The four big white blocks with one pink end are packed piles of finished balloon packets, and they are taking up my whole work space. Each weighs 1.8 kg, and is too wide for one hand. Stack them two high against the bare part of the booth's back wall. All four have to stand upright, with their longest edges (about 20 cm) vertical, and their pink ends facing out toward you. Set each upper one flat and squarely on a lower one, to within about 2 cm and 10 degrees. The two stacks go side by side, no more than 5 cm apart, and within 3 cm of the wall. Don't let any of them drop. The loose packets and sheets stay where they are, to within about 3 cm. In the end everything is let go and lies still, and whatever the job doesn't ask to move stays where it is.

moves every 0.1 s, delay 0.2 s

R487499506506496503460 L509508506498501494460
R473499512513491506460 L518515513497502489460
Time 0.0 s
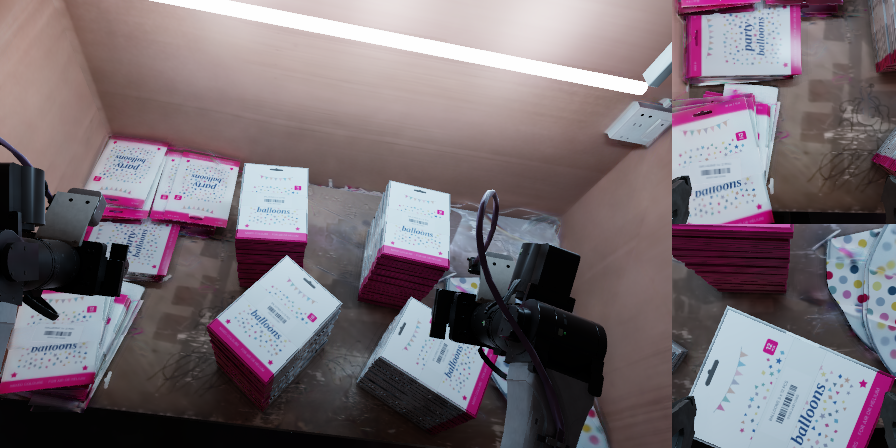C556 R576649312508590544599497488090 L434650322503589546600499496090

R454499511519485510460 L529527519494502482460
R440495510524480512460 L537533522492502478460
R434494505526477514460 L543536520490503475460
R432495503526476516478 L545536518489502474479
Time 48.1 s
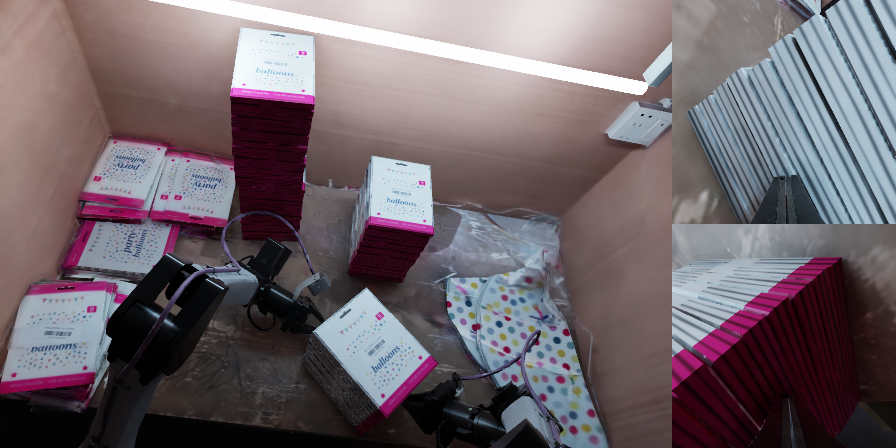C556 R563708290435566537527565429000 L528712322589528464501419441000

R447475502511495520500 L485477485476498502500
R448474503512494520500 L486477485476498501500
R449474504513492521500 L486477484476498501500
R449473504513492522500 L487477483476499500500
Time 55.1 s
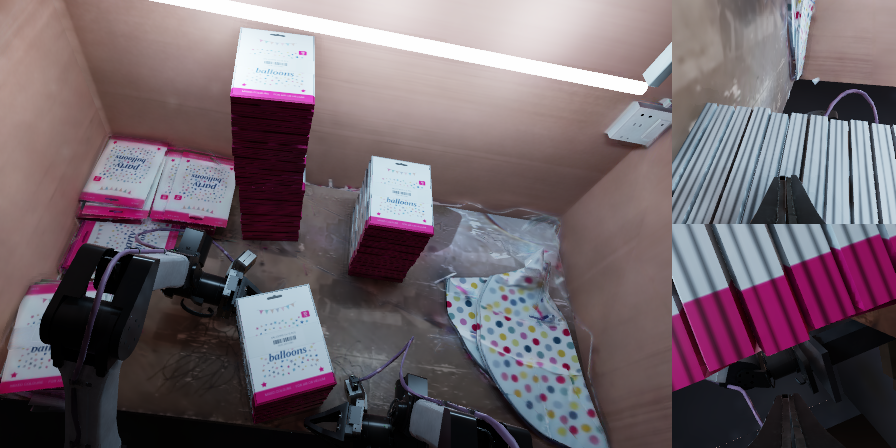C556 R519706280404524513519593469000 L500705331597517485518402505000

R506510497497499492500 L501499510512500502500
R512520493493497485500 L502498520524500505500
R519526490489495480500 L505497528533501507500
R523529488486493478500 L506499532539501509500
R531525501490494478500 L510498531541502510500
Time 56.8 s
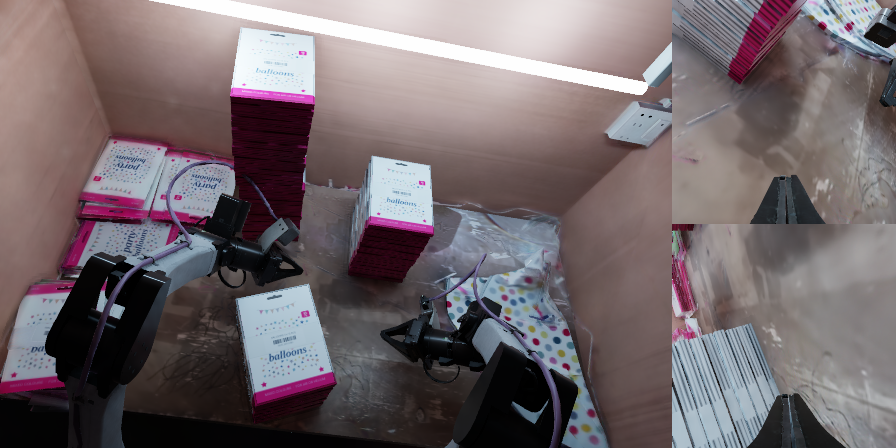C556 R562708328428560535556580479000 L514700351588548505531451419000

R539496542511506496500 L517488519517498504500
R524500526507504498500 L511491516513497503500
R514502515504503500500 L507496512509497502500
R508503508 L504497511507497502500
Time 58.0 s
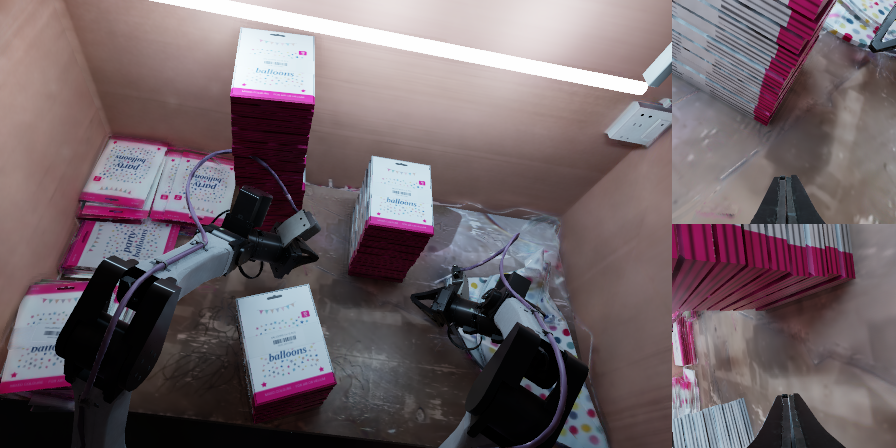C556 R576706344434558548559579484000 L520697357585551515534470411000

hold
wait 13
R512497516504501499500 L505499504503498501500
R525493532509502498500 L511498510507497503500
R535485549515503498500 L517493517511494503500
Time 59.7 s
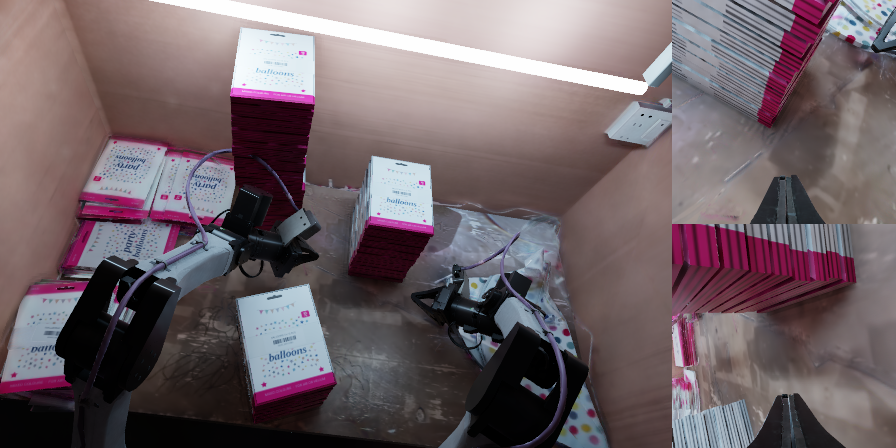C556 R576706345434558548559579485000 L520697357584551516535470411000

R537479555518502498500 L520489524513492503500
R528477558520499501500 L521490530512489502500
R518478558520497503500 L520492534511486502500
R503479552519493505500 L519492537509485500500
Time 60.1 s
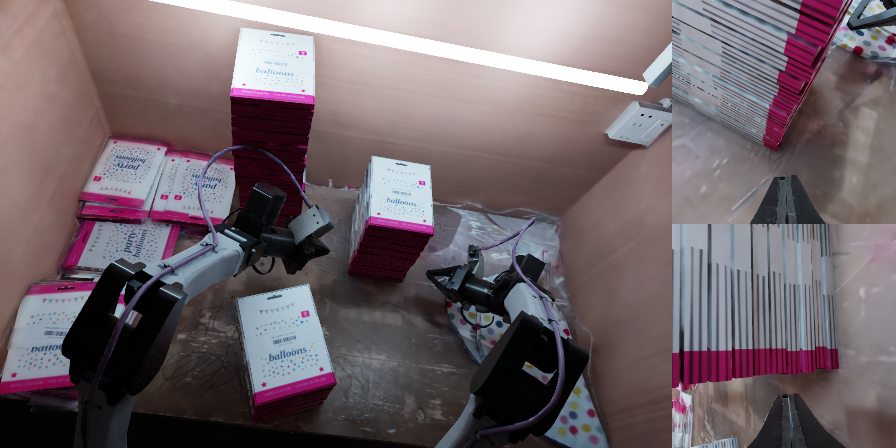C556 R588701362437551559561579498000 L527692361583551524537482409000

R492478546518491506500 L517490537508484498500
R482481539515490506500 L514490534507485496500
R478486532512490506500 L511492531505487496500
R478495519507492504500 L512501522503491497500
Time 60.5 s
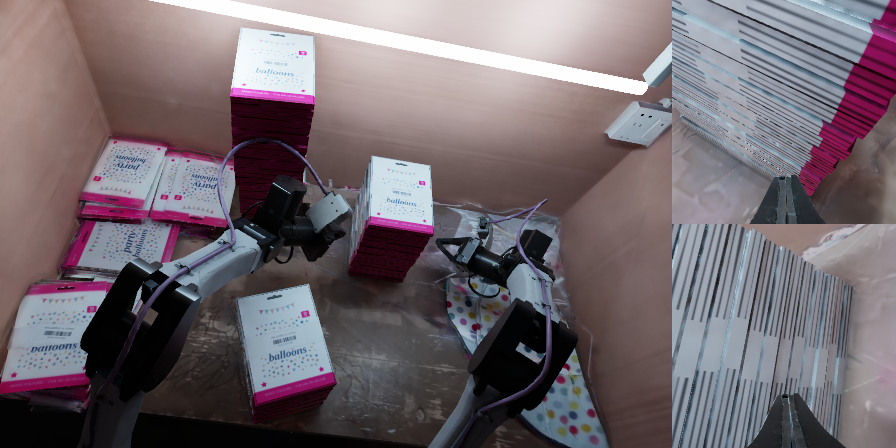C556 R589696379431537563557580516000 L534688370580547537547491412000

R479502510504494503500 L515508515501495498500
R478504503501495503500 L516512507500498499500
R477504501501495502500 L517512503500500499500
R455500493497488511500 L527501486501507496500
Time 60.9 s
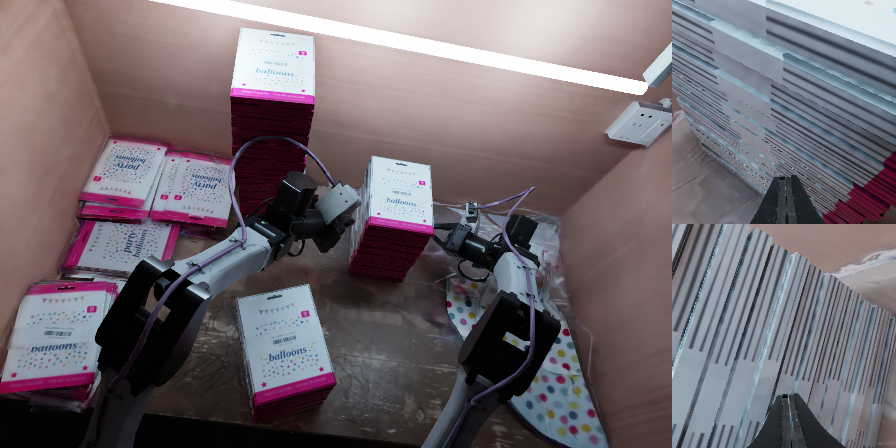C556 R583695384426531559553581525000 L539687374580544541549492413000

R433493485494482519500 L538489471501514493500
R428490478491481522500 L535485461501516491500
R416486471488479526500 L535482452501519490500
R412487465488479526500 L525484448500519490500
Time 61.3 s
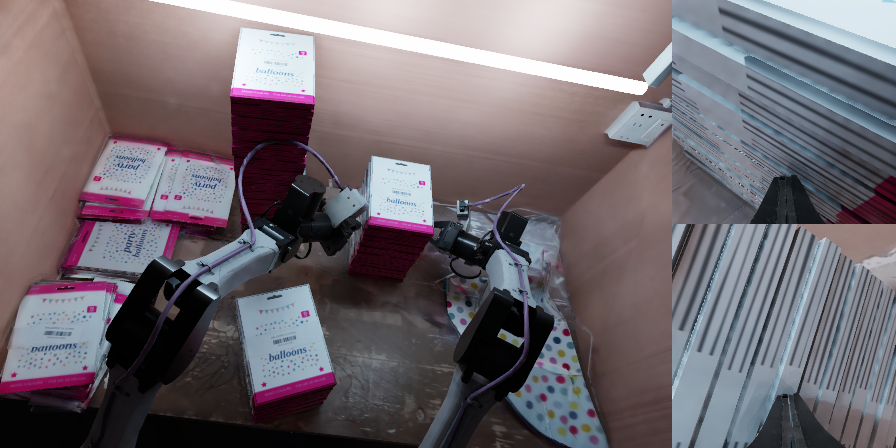C556 R579695384423529557551582527000 L541688374580544540548492413000

R408487458486478526500 L515484444499519491500
R404487455486478525500 L509484442497520491500
R404486456487477524500 L506483444497520490500
R405485454488478522500 L505482446497520490500
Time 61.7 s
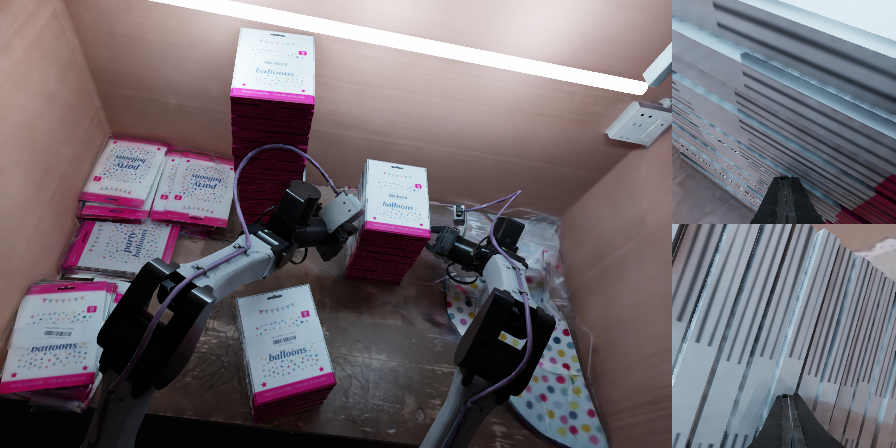C556 R574696379420526555547584527000 L538689369581544539547490412000

R406483455490478520500 L504481447498520490500
R408483454491478519500 L503480448499520490500
R409482455491478518500 L502479449500519489500
R411481456492478517500 L501478451502519489500
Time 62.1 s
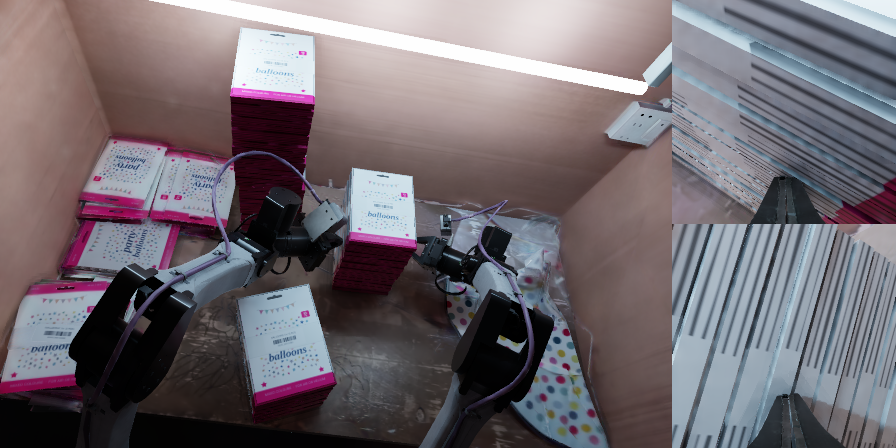C556 R566697372417525550542587525000 L530690362582546533545484412000

R413480454493479516500 L500477452503519489500
R416480455492479516500 L502476454504519489500
R419479456492480516500 L503475455504519489500
R425479461491481516500 L507475457505518489500
